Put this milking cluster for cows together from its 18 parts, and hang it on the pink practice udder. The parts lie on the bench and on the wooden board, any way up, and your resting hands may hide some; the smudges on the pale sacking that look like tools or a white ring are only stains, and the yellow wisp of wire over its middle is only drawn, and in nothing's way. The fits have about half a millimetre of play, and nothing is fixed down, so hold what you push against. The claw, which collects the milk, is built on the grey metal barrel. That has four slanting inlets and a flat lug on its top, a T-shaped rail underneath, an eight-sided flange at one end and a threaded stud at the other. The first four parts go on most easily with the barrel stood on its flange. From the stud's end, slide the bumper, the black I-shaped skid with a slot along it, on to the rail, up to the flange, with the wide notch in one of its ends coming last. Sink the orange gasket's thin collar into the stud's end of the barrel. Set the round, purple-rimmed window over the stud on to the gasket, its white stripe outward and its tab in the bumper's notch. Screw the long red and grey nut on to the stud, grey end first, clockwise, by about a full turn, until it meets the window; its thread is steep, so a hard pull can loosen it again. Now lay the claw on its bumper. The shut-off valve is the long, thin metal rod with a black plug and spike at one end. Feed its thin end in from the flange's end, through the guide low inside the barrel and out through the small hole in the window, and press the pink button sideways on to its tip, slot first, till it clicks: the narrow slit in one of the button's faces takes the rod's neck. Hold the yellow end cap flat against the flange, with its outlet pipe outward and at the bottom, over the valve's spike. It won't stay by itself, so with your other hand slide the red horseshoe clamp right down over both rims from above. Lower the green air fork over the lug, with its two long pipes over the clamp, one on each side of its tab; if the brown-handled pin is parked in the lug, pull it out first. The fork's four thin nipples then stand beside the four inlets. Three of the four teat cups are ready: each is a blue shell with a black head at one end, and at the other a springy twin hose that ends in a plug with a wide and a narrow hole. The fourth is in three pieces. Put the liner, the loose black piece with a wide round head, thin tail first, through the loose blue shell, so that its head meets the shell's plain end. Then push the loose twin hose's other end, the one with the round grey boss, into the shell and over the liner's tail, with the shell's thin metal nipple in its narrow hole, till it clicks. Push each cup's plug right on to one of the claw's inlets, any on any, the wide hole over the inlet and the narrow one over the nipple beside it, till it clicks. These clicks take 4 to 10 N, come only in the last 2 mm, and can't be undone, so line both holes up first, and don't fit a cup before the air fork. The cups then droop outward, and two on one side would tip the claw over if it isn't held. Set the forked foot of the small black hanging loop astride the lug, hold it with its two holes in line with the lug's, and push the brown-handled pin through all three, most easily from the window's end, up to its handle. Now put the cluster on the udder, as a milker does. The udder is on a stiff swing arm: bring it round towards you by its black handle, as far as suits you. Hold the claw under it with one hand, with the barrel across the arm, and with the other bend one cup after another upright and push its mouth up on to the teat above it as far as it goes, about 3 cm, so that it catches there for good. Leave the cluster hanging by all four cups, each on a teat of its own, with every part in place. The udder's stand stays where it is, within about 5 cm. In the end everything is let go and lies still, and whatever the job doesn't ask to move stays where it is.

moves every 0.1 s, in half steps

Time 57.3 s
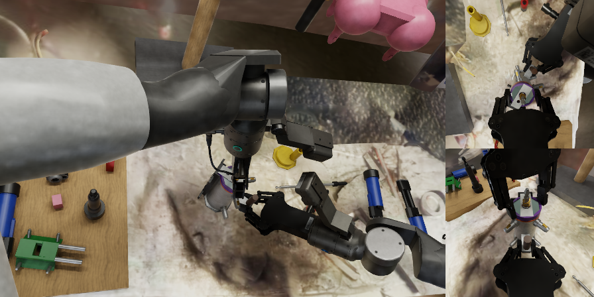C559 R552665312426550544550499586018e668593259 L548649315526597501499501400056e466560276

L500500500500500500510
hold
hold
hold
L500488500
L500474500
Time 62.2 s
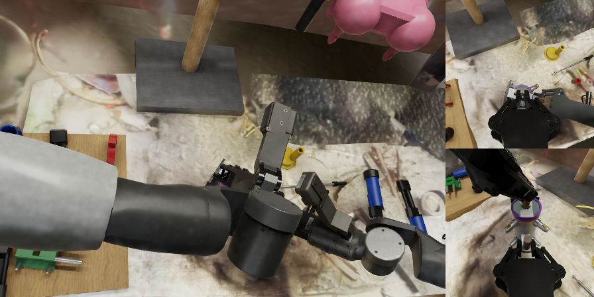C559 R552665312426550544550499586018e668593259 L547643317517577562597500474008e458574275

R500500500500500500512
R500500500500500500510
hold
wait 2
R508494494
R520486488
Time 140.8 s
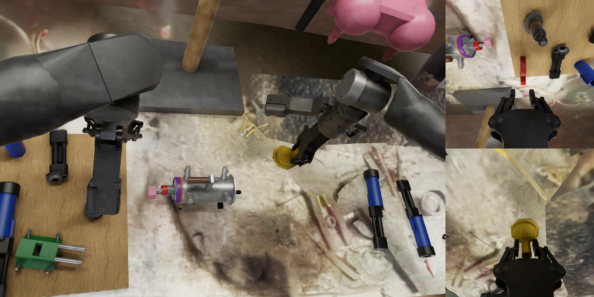C559 R589673346500600502524498597029e638576291 L490646328499597526400500498029e441555255

Re496492502
Re496492502
hold
hold
hold
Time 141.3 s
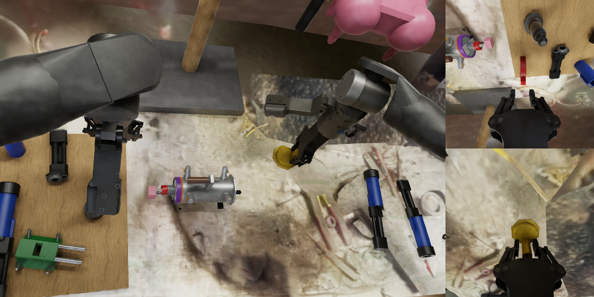C559 R589673346500600502524499597029e638576291 L490646328499597526400500498029e441555255

R500500500501500499471
R500500500501500499471
R499500499500500500483
R499502499500500500483
R499502499500500500483
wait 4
R499490499
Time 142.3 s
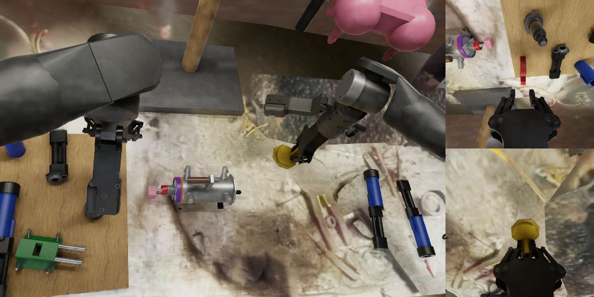C559 R589673346500600502524498597017e638575291 L490646328499597526400500498029e441555255

R499478499
R500460500
R501452501
R502460504500484500490
R502472504500466500490
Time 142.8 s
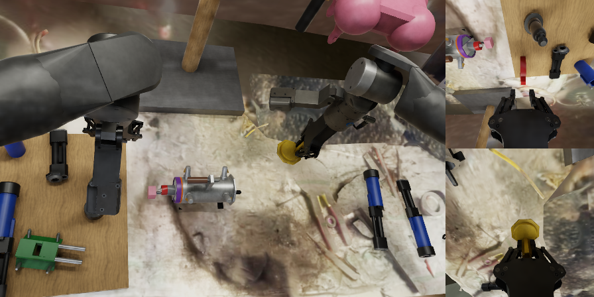C559 R588665345499600502519498598017e638571290 L490646328499597526400500498029e441555255

R502488504501452499490
R500498506501444499490
R499504501499442499490
R499502504500442497490
R500502506501442499490
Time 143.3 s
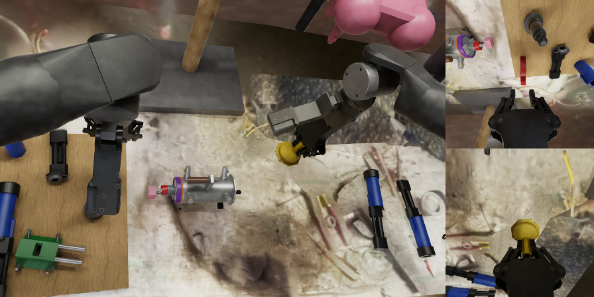C559 R587665346499600501464498593017e636567291 L490646328499597526400500498029e441555255

R499502504501442499490
R500502506500444497490
R499502504500442497490
R500502506500442497490
R500502506501444499490
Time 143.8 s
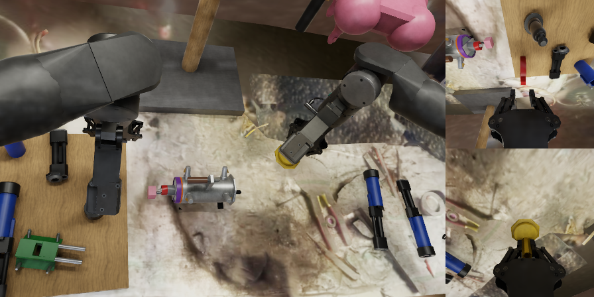C559 R586666346499600501421499561017e633566292 L490646328499597526400500498029e441555255

R499502507501444499490
R500504506500442497490
R499504507499442499490
R497506506500442500490
R500504506501450499490
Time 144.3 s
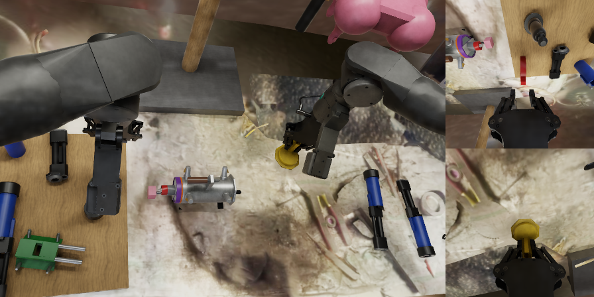C559 R585667348499600500401499517017e631567293 L490646328499597526400500498029e441555255

R500502503500458497490e503518503
R500502503501466499490e504520501
R499502504500474500490
R500500503500484500490
R502498504500490500490
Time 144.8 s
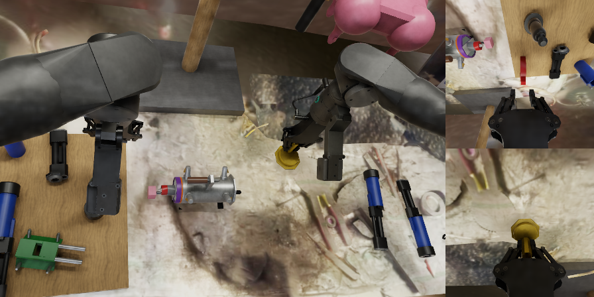C559 R584668348500600500401500487017e630569294 L490646328499597526400500498029e441555255

hold
R503498503
hold
hold
R503498503
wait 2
R502510504500504500490
R500520506499506501490
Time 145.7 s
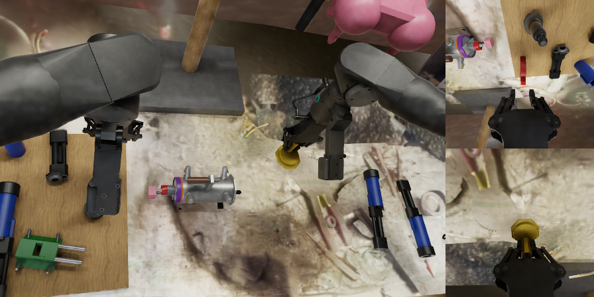C559 R585669348500600500401500487017e630570294 L490646328499597526400500498029e441555255

R499522501
R500518500
R500512500
R497508500
hold
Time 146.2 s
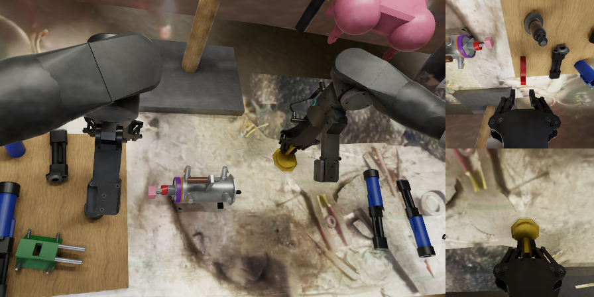C559 R585673348499600499401499488017e630572294 L490646328499597526400500498029e441555255

hold
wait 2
R500500500500500500514
R501500501500500500512
R501500501500500500510
hold
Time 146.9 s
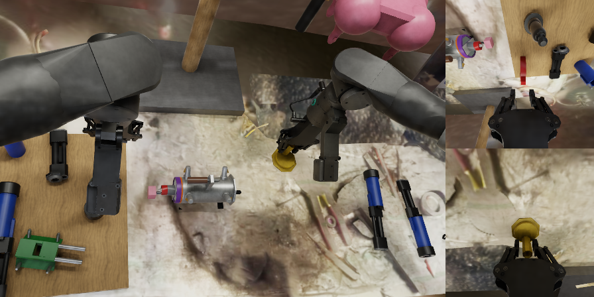C559 R585673349499600499401499489028e630572294 L490646328499597526400500498029e441555255

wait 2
R499486499
R499474499
R500450497507500501500
R503434497513500501500
R501426490533500504500
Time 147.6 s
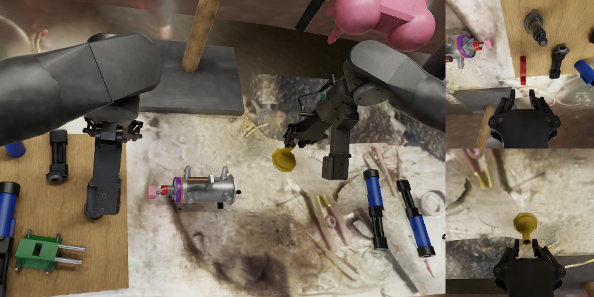C559 R585662349499600508401500489028e635567291 L490646328499597526400500498029e441555255

R500430483551498507500
R498458470548494507500e593502440
R492484470541494506500e570524453
R494508475531498505500
R498518479524498504500
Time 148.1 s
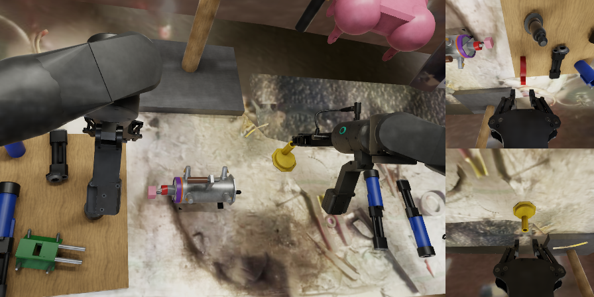C559 R585655346494589545401500487028e652567280 L490646328499597526400500498029e441555255

R501518484514498503500
R500516486507500501500
R500506494
R503504494
hold
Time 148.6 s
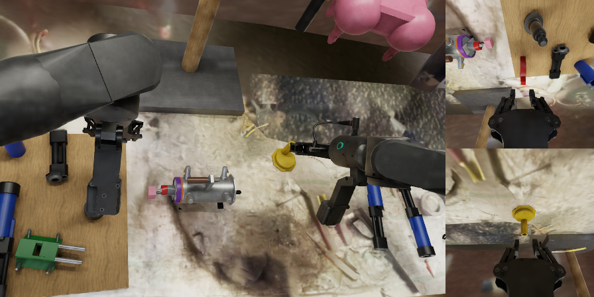C559 R585658344493586550401500487028e654569279 L490646328499597526400500498029e441555255

hold
R503508503
R502516507
R500524514
R500530517501500501500
R500532517
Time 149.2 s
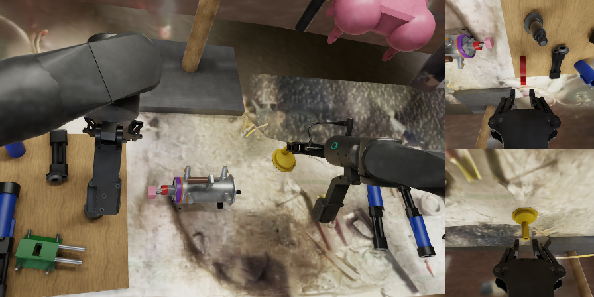C559 R585663347493586551401500487028e653570280 L490646328499597526400500498029e441555255

R500532514
R499524513
R500520511
R499514507
R499508504
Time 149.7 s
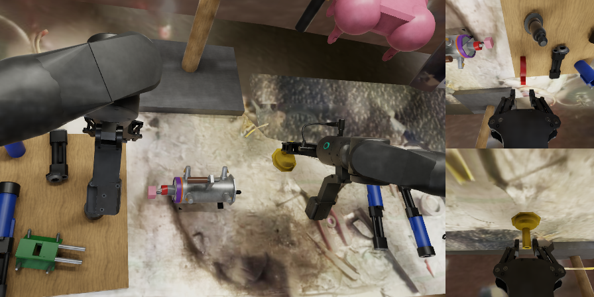C559 R585668349493586551401500487028e650572282 L490646328499597526400500498029e441555255

R500504503
hold
hold
hold
hold
R500500500500500500472
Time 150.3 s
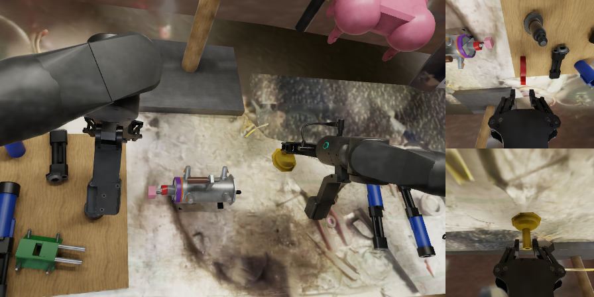C559 R585668350493586551401500487022e650573282 L490646328499597526400500498029e441555255

R500500500500500500472
R500500500500500500484
R499500501500500500484
R499500501501500501484
hold
hold
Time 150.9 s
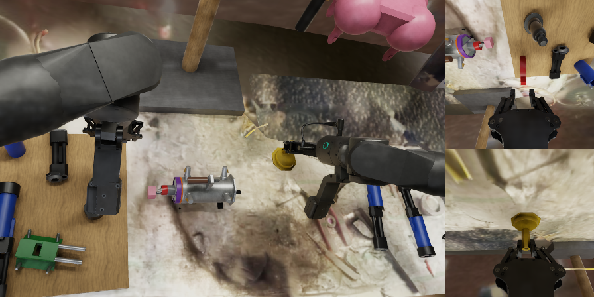C559 R585668350492585551401499487017e650573282 L490646328499597526400500498029e441555255

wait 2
L497510503
L496518504
L496528507
L495534509
L495536509
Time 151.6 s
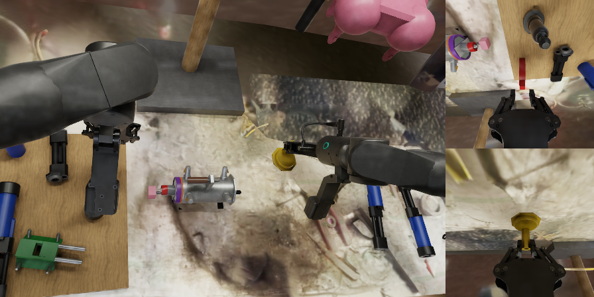C559 R585668350492585551401499487017e650573282 L489652329500596527400500498029e441557257

L496536507
L499530507
L500524506
L499516504e497516503
L499510501e496514502
